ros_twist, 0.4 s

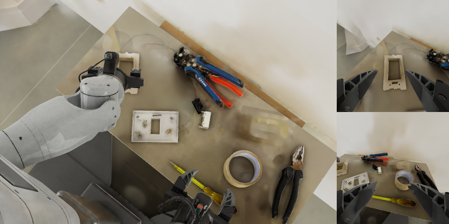R 256 -199 150, 80 12 -58, 16 -99 1, 79. L 352 166 66, 49 33 -80, 57 -82 1, 69. Camera 133 -180 1105, 20 16 -97, 63 -78 0

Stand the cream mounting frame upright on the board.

right_twist: {linear: {x: 0.000, y: 0.000, z: 0.000}, angular: {x: 0.00, y: 0.00, z: 0.00}}
right_gripper: {position: 0.079}
left_twist: {linear: {x: 0.015, y: -0.009, z: -0.010}, angular: {x: -0.02, y: 0.04, z: 0.09}}
left_gripper: {position: 0.068}
